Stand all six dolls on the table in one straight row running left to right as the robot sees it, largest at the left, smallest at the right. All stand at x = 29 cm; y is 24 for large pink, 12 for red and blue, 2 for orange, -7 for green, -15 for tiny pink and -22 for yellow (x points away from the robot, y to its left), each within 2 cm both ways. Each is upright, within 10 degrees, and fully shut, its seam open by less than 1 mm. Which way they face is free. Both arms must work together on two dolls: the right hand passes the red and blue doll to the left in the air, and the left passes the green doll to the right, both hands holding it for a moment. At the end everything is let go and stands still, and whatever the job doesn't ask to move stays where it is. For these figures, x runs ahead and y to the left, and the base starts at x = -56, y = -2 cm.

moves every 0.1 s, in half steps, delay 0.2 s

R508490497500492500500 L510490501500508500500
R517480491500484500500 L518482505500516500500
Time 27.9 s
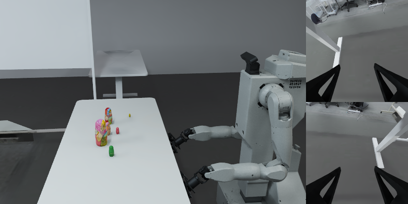C520 R525790770422562498488488599089e677757779 L535788629423562484493516598089e686756647 E500531

R529456484500474500500 L536456501500524500500
R542440479500470498500 L548438502500530498500
R545416470500468498500 L552412502500532498500
R543406463500468498500 L552402500500530498500
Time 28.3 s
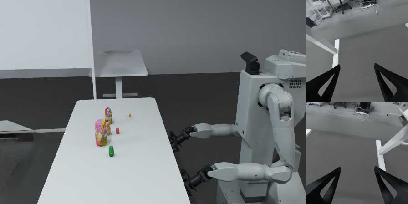C520 R530782766423563485472489596089e678755787 L541781632422562498509515598089e691754638 E500531

R538398457500468498500 L544392504502530498500
R533398459500468498500 L539392509504530496500
R527396458498468498500 L531390509502530496500
R520392457498470500500 L523386508502528496500
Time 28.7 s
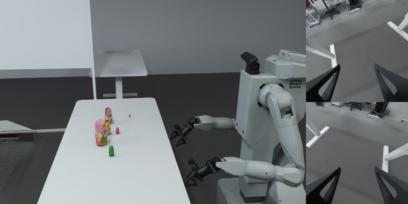C520 R539764756431565467451492587089e678752802 L551761633425564517531512594089e697747619 E500531

R510386457500478500500 L511384511502522496500
R508386454500486498500e368362714 L497380510502514498500e455392342
R508380452500488494500e342332722 L475378508502512500500
R506356450503486492500e318310712 L465376511502514496500e412336320
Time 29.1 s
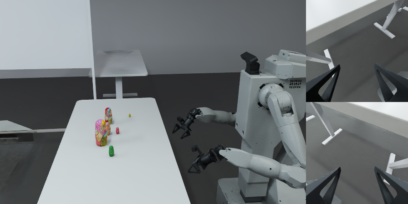C520 R542747747436563455439494579089e669745816 L554739635429564529544508589089e693737601 E500531

R499330442503486490500e292292692 L441366509504514494500e381326332
R499354458505488490500e318304666 L444380501502510496500e395340357
R491344459505490488500e312304637 L422366494502512496500e376340376
R477334458505486488500e302292616 L401362488502516494500e358342394
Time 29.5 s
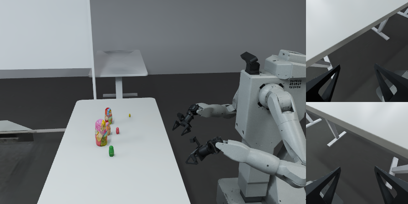C520 R541735740439562450434496575089e655734831 L550728640432565536550505586089e684724585 E500531

R478358472505490488500e329306601 L415386485502512496500e384360416
R463340465505486488500e321302580 L395376485504516496500e367364431
R466362477505490490500e346312574 L411392483504512496500e392374441
R440344475505486490500e335306557 L389376477504516498500e373376454
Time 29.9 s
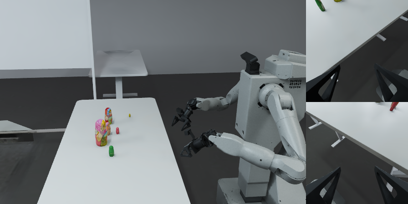C520 R540724734443563447430498572089e641723839 L543719641436565540555504583089e673712575 E500531

R445364486505488492500e357316553 L405392478504514498500e395384457
R421346482505486492500e348308538 L388376477504516498500e376386472
R427362490504488494500e369318538 L401390478504514498500e396392473
R434376495502492494500e387328535 L415402479504510500500e414398475
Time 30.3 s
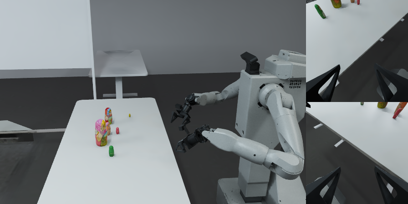C520 R538716730448564444427499568089e630712843 L535712640439566544560502580089e663703571 E500531

R420370496502492496500e388334525 L408396476502510500500e407404482
R404362498502494498500e389340511 L398388476502508500500e398408492
R414376501e405362508 L412400477e414424495
R426390502e423384506 L427414482e430438498
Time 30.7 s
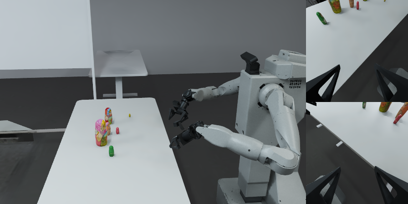C520 R534709728451566443424499565089e621701845 L528705639441566547563501578089e655696570 E500531

R438406503e439404505 L443430485e448450498
R451422506e455424504 L459444487e464464499
R463440505e470446504 L475460490e478478498
R475458506e484468503 L488480495
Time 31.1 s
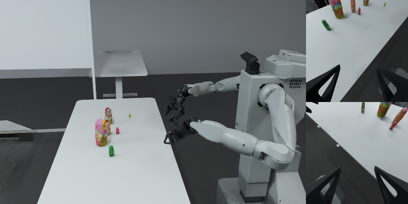C520 R527700728452567443423500564089e614692845 L520697638442566548564501576089e648690569 E500531

R488480503
L500506504
R500504498 L500502504
hold
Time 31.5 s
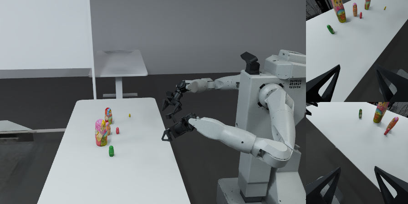C520 R524695729451566443424499565089e611687846 L519694637441565548564502577089e646688569 E500531

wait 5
B505501500
B509502500
B514503500
B517505500
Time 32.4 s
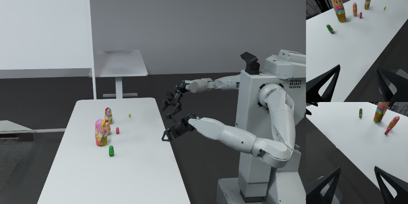C520 R524695729451566443424499565089e610687846 L519694637441565548564501577089e645688569 E500531

B519506500
B519506500
B519506500
B519506500
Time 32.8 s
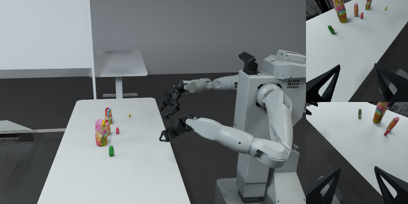C520 R519695728451566443424499565089e606687845 L514694636441565548564501577089e642688568 E500531

B519506500
B519506500
B519506500
B519506500
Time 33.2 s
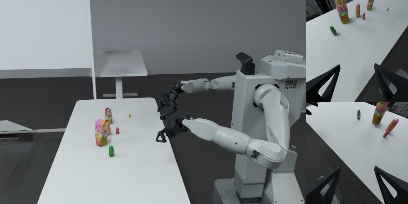C520 R515695726451566443424499565089e602687843 L510694634441565548564501577089e637688566 E500531

B519507500
B519507500
B519507500
B519506500
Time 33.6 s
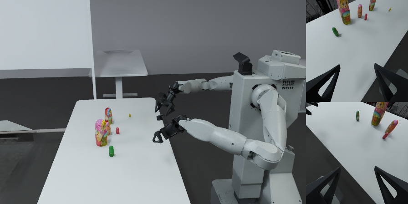C520 R510695724451566443424499565089e597687841 L505694632442565548564501577089e633688565 E500531

B519506500
B519506500
B519506500
B519506500
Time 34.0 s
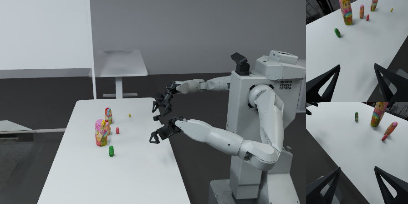C520 R506695723451566443424499565089e592687840 L501694631442565548564501577089e628688563 E500531

B519506500
B519506500
B519507501
B519507500
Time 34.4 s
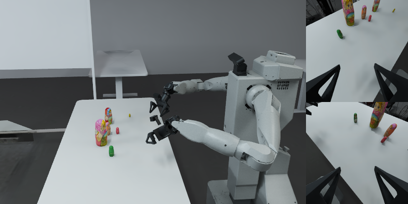C520 R501695721451566443424499565089e588687838 L496694629442565548564501577089e623688561 E500531

B519507500
B519506500
B519506500
B519506500
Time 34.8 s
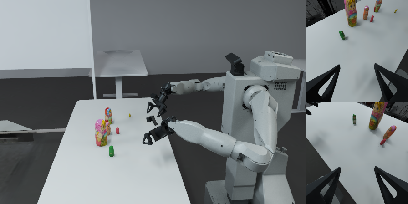C520 R496695720451566443424499565089e583687836 L491694627442565548564501577089e619688560 E500531

B519506500
B514505500
B509504500
B505503500
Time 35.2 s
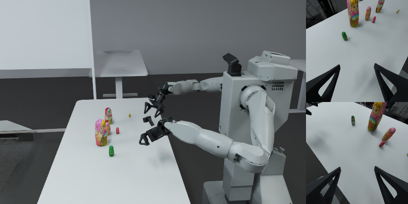C520 R492695718451566443424499565089e579687835 L487694626442565548564501577089e615688558 E500531

hold
hold
hold
hold
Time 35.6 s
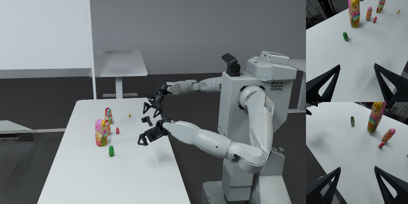C520 R491695718451566443424499565089e578686835 L486694626442565548564501577089e613688558 E500531

R504504496496496500500 L486502501
R507508493494490502500 L474504500
R507514493490482505495e512470523 L452506504502502502500
R504518496488476505495e514464527 L435504507503504506500e455486516
R496504504487476509488 L425504506505504506485e448484520
R486486503483478513491 L423498504505506506485
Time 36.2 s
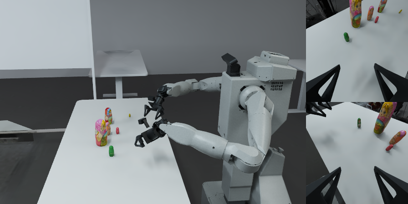C520 R495701713461562431415505552085e579685836 L479697626442565549565500576089e608689561 E500531

R497500494483474509487 L419492503505504508480
R501512490485472507492 L423494510505504508489
R497512492485474507492 L429504514505506506492
R497510490483474507500 L433514514504506504500
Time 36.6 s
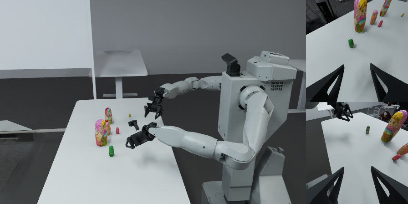C520 R494698712471549418406503535067e580683838 L464698626441560554568500574061e598688566 E500531

R499508490490484503500 L457506510
R499510488492486503500 L463504513502502504500
R501506488492484505500 L465504513e472490518
R499504488490484505500 L461506507502500502500e470490520
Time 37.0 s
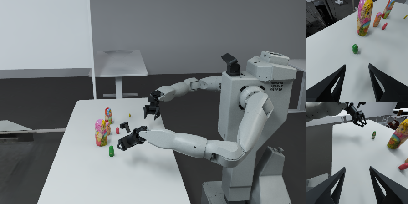C520 R494699711481541411402502521064e580684837 L455702629442559557570500571060e589688572 E500531

R499506492494490502500 L473500508
R499508486 L479500510
R500508480498496500500 L487506511
R500508478 L487504511
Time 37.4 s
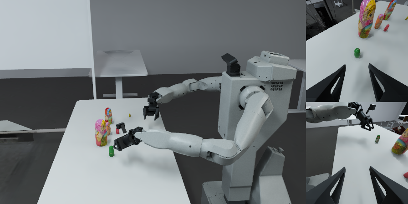C520 R493700709487536408401501514064e578686835 L449704630442558557570500571060e585688575 E500531

R500508480 L489504511
R499508484500498502500 L489506509
R499508484 L489508509
R499508484498498500500 L489506509
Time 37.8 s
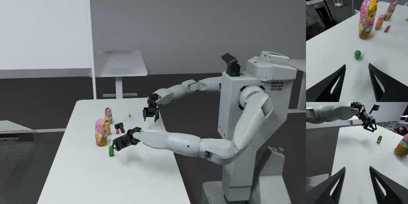C520 R493701706489535407401501512064e576687833 L447705632442557558570500571060e583688577 E500531

R501506488 L493502507
R501504492 L498498504
R500502496
R500502498 L498496498
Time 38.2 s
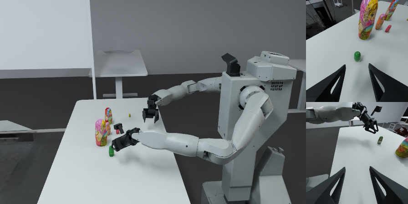C520 R493702704490534407401501511064e575688832 L446706633442557558570500571060e582689578 E500531

L498496498
hold
hold
hold
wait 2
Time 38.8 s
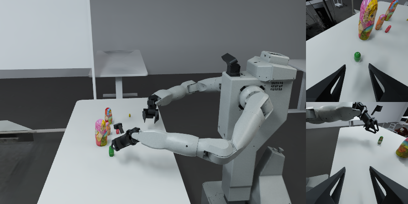C520 R493702704490534407401501511064e575688832 L446705633442557558570500571060e581689579 E500531

L487514515
L471524534500502502500
L464538547
L465540555
L477524538
L482514525
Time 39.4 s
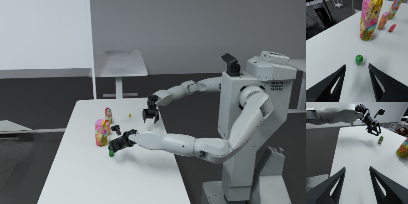C520 R493702703490534407401501511064e575688831 L440712639442557558571501571060e578690584 E500531

L480514518
L485508509500498500460
L493502507502500500460
L502502506502500500469
